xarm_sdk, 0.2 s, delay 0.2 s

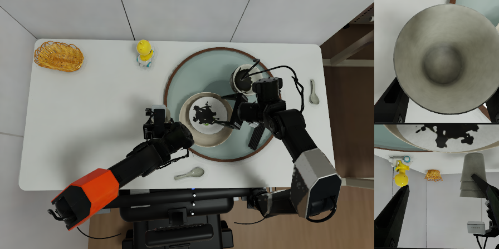R 325 -141 146, 22 70 -68, -95 31 0, 81. L 293 59 106, 68 5 -73, 4 -100 -4, 64. Camera 150 7 853, 17 -5 -98, -1 -100 5
right.set_servo_cartesian([325.2, -141.5, 145.5, 179.7, 47.4, -108.2])
right.set_gripper_position(767)
left.set_servo_cartesian([292.7, 58.8, 105.6, -176.9, -43.2, 0.1])
left.set_gripper_position(609)

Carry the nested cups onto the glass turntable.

right.set_servo_cartesian([325.1, -141.4, 145.4, 179.6, 47.4, -108.3])
right.set_gripper_position(777)
left.set_servo_cartesian([352.3, 25.6, 122.2, -178.6, -44.1, -3.4])
left.set_gripper_position(222)
